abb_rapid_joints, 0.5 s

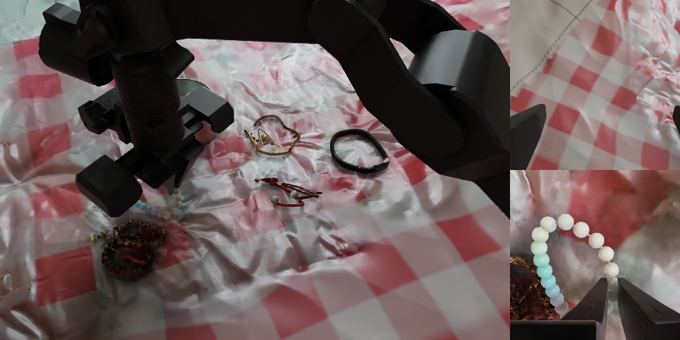R joints 23 143 129 -74 -1 12, 447 -119 26, 0 1 -100, 19 -98 -1, 5. L joints -1 70 75 -44 -1 -1, 353 309 293, 78 1 -63, 1 -100 0, 86. Camera 125 16 465, 48 -41 -78, -64 -76 0
T_ROB_R: MoveAbsJ [23.0,143.4,128.6,-74.4,-0.5,12.2], vmax, fine, tool0;
T_ROB_R: g_MoveTo 5.0;
T_ROB_L: MoveAbsJ [-0.8,69.6,74.8,-44.2,-1.1,-0.6], vmax, fine, tool0;
T_ROB_L: g_MoveTo 86.0;

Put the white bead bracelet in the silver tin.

T_ROB_R: MoveAbsJ [23.1,141.7,132.3,-78.2,-0.6,12.2], vmax, fine, tool0;
T_ROB_R: g_MoveTo 0.0;
